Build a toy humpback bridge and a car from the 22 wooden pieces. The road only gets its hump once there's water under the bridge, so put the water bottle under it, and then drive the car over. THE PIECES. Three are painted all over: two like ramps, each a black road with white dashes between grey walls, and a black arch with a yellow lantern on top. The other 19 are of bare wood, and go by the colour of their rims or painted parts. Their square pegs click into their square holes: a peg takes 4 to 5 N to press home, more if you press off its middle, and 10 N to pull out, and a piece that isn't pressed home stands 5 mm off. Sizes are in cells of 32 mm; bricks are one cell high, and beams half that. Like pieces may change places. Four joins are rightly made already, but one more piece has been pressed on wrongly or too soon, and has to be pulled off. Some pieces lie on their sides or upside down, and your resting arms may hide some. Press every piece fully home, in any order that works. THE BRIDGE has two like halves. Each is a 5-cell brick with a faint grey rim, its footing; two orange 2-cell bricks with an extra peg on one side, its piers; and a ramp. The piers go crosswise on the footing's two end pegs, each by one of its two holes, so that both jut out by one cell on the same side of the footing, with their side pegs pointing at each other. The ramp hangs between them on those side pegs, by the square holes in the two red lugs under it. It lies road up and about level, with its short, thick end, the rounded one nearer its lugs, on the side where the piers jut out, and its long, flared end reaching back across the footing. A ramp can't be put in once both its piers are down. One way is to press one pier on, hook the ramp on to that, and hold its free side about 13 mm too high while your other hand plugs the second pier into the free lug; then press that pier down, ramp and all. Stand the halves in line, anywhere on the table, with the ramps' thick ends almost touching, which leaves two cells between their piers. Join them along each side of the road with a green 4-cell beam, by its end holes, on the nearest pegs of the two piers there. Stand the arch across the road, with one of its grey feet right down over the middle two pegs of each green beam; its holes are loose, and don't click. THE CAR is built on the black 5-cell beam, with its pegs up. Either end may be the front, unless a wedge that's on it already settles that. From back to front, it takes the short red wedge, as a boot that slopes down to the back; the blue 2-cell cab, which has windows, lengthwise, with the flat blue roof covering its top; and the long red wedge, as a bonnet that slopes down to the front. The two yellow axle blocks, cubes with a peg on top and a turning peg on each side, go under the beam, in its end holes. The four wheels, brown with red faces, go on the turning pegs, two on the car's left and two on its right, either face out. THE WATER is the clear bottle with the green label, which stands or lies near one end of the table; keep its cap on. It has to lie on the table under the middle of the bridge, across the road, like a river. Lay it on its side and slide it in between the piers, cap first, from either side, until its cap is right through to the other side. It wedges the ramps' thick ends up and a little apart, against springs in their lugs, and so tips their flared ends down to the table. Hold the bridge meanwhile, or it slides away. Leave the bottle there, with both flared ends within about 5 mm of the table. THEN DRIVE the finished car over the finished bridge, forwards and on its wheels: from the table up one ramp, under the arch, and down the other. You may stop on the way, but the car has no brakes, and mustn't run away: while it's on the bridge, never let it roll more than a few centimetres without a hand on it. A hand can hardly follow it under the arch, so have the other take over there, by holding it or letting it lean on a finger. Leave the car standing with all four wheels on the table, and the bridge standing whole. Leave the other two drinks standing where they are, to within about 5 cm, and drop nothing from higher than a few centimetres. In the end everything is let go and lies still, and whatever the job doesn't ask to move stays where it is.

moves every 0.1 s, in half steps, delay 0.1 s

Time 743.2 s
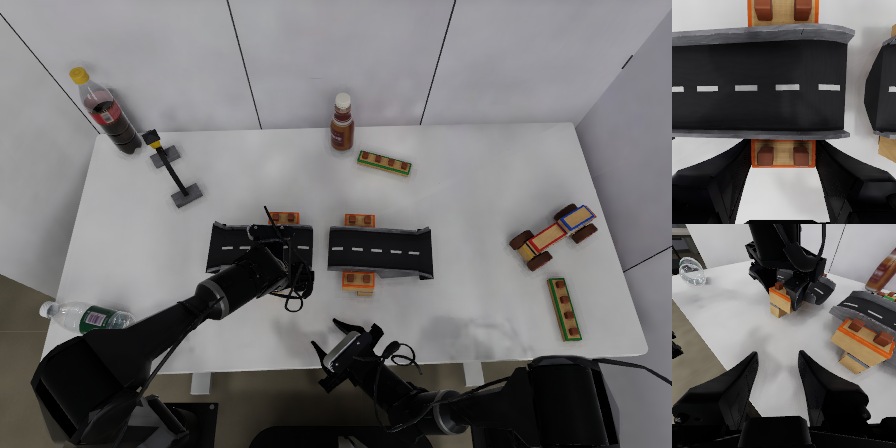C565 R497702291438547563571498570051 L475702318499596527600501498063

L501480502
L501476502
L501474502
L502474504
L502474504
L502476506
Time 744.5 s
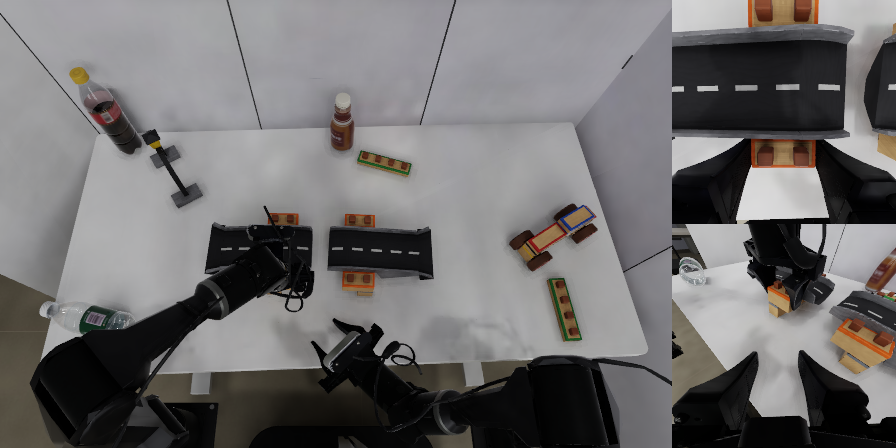C565 R497702291438547563571498570051 L474701317498597525600502498063

L503486507
L502492504
L499494503
L501496502
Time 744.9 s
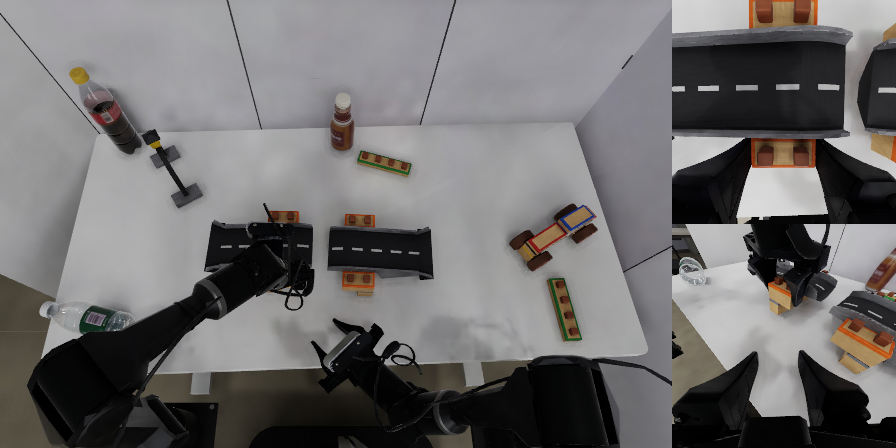C565 R497702291438547563571498570051 L475699317499596526600502498063

L502496504
L502496504
L502496504
L502496504
L501496502
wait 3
L508506503500502500490
L515512505502504499490
L523518504503506501490
L526522505504508500490
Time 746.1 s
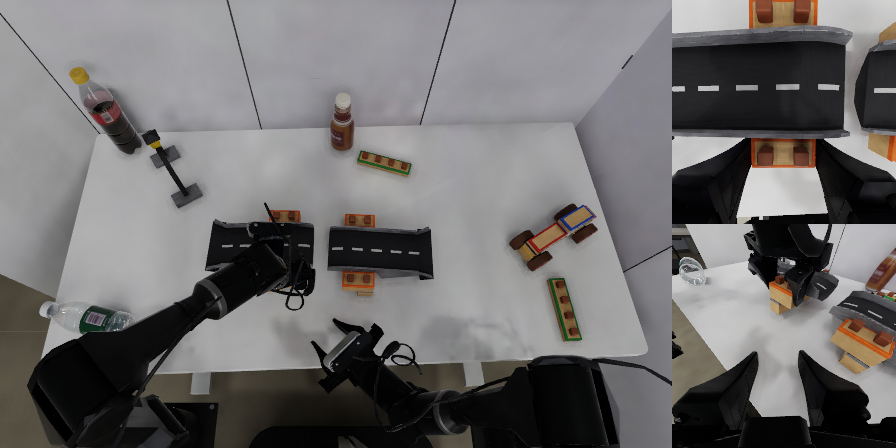C565 R497702291438547563571498570051 L476699317499596526600501497063

L520518507504506500490
L516512508
L514510507
L515508505
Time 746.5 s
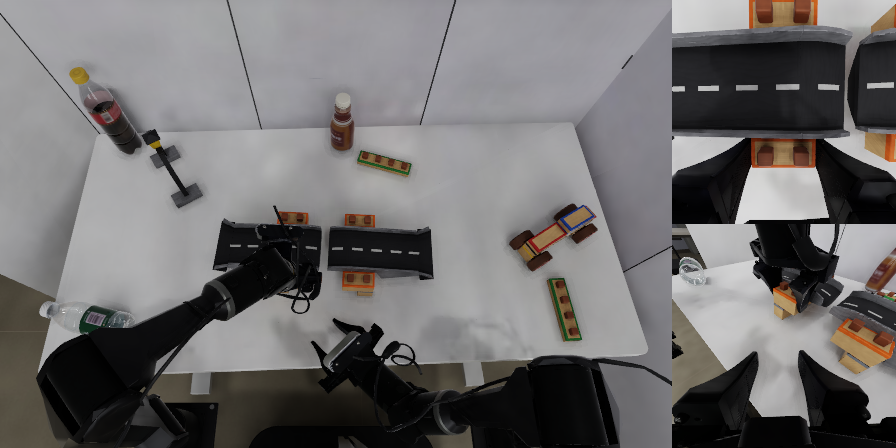C565 R497702291438547563571498570051 L478701317500596527600502494063

L517506506
L517504506
L516506507
L507506506
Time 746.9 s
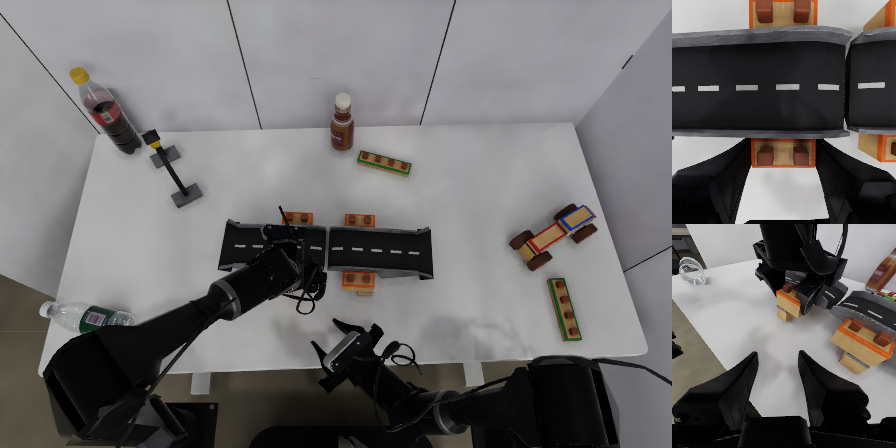C565 R497702291438547563571498570051 L481701317501596528600501494063

L500506506
L498506505
L498506505
L498506505
L498506505
L498506505
L498506505
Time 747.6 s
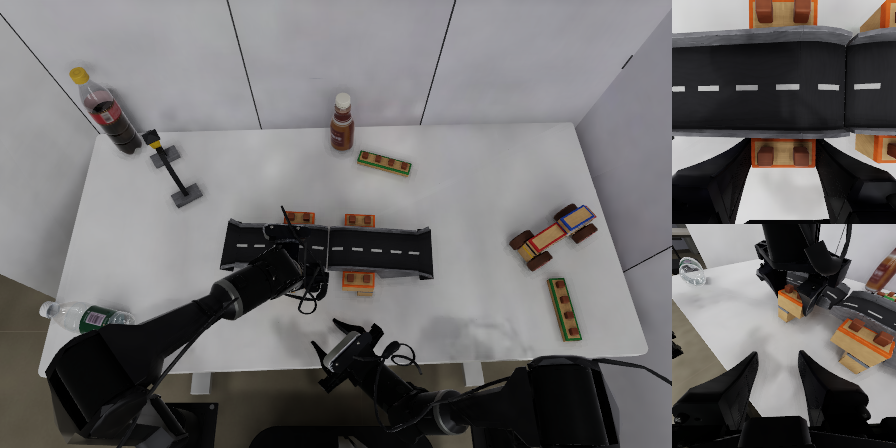C565 R497702291438547563571498570051 L481701318501596528600501494063

L499504503
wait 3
L503502503
L504502505
L504502505
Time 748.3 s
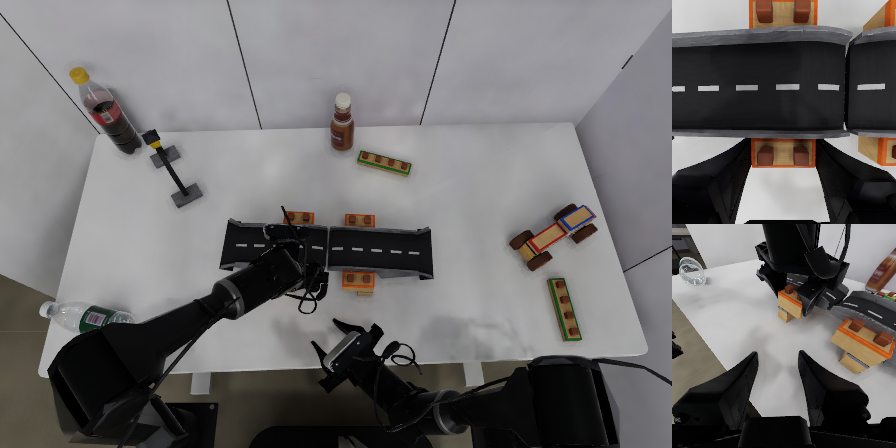C565 R497702291438547563571498570051 L481702318500596528600502494063

L505500502
L503500503
L503500503
L503500503
L503500503
L503500503
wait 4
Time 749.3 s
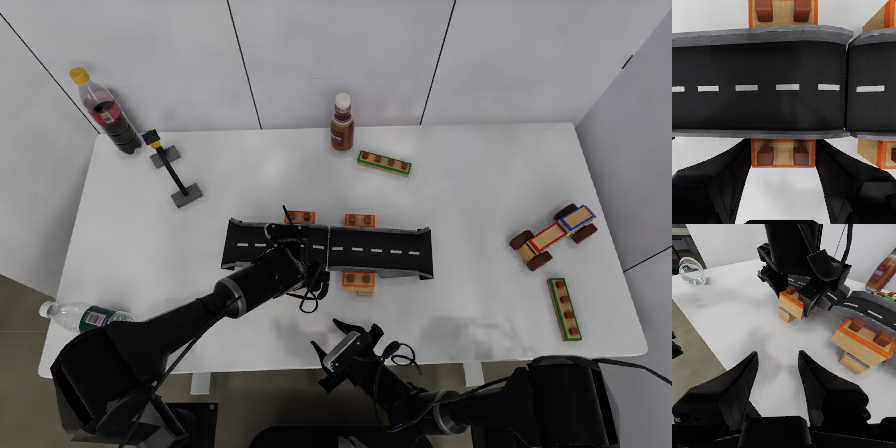C565 R497702291438547563571498570051 L482702318500596528600502494063

hold
L500500500500500500517
L500500500500500500517
L499500498500500500511
L496504495
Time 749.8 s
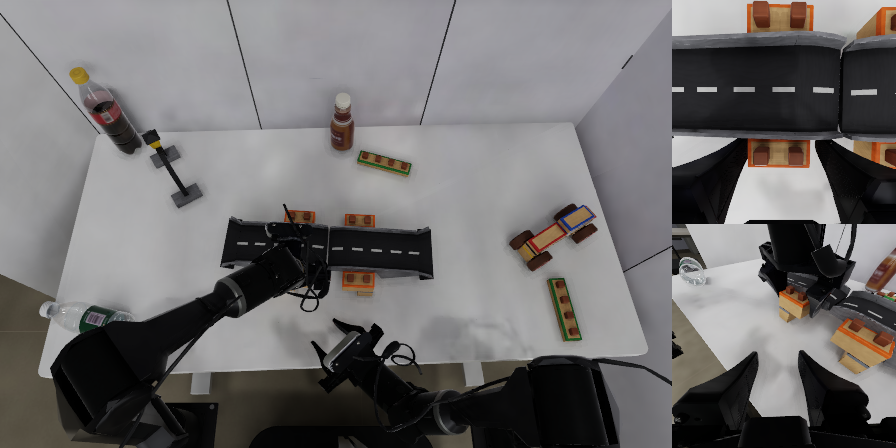C565 R497702291438547563571498570051 L482702319501596529600501494078

L496504495
L495504493
L495504493
L496504495
L496504495
L495504493
L495504493
L496504495
L496504495
L495504493
L495504493
R501478502 L495476489
R499456503 L495448483
R494422500497500503500 L469430493501498497500
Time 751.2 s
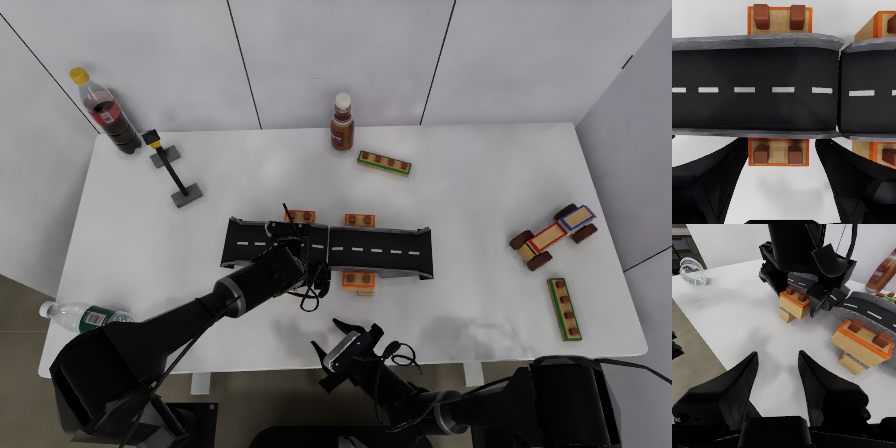C565 R497701291438547563571498571051 L483700319501595530600501494079

R486400497490498508500 L443428504502498495500
R476416495484492515500 L423448512504496494500
R471442492482488518500 L418466516506496493500
R467460494479488522500 L418478516506496493500
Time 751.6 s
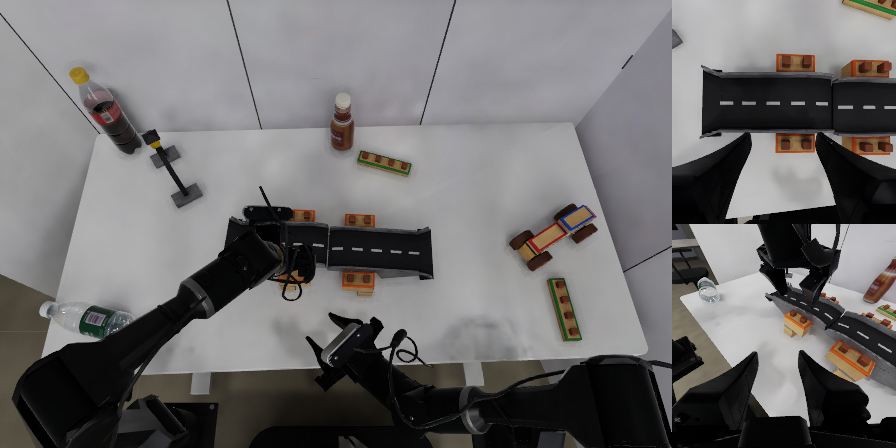C565 R495688290435546560569504572051 L475687323505593536600496495079

R472470496486490519500 L444494506
R474472495483490518505 L447494502505500496500
R474472495482490518505 L439492503509500494500
R472472496477488518500 L425486507513498495500
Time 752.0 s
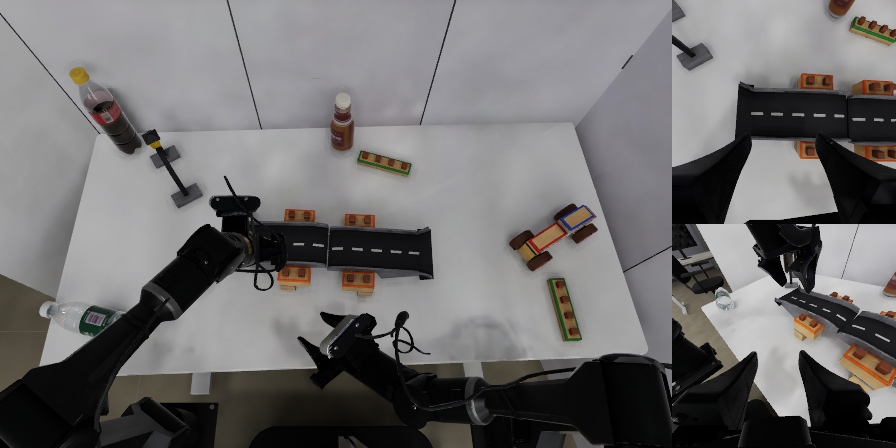C565 R492686289428546552565517574054 L464683326507591542600494497079

R479474496483490516500 L444492501507498497500
R486480497480490510500 L445492498510498498500
R492484501480492508500 L438490495513496499500
R494486502474492506500 L425486496515494500500
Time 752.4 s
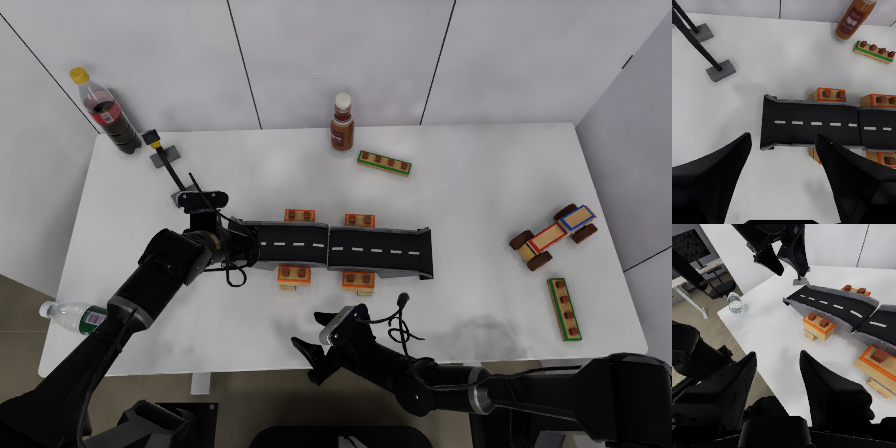C565 R489685289423547543560529574055 L453679329508586550600492498079

R494486502481494506500 L444492495511496500500
R499472520487500510500 L445492492512496502500
R503460540493506514500 L439490488514494503500
R507450553494510517500 L425486485517492504500
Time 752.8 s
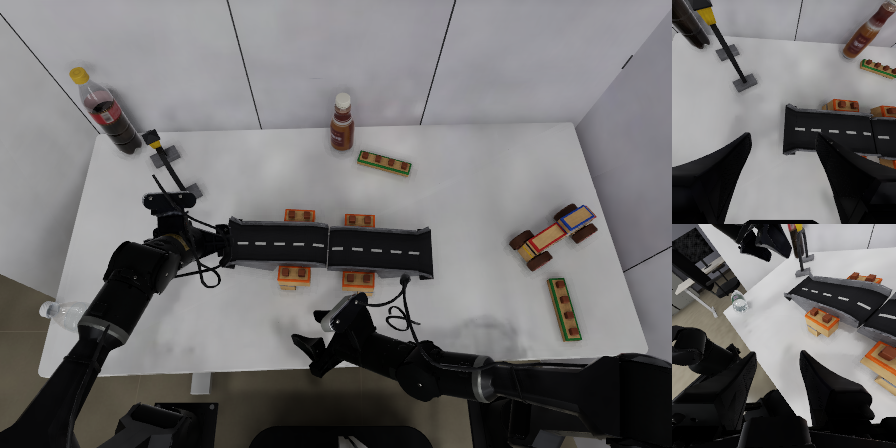C565 R489684290422550537558538572055 L442674330504581559600494501079

R503458540497508514500 L447494487512496504500
R508488514491502499500 L450492484513494505500
R514514492488496486500 L443490482514492507500
R515518490486496486500 L449492482513492505500
